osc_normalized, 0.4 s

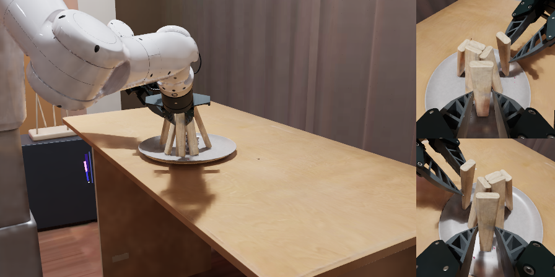R 401 -72 98, 35 59 -73, 86 -51 1, 24. L 405 25 100, 34 -60 -73, -88 -48 -1, 24. Camera -84 -1067 370, 47 84 -27, 87 -49 -1

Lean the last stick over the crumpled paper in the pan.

[0.000, 0.002, 0.002, -0.003, 0.007, 0.006, 1.00, -0.003, -0.002, 0.000, -0.008, -0.003, -0.001, 1.00]
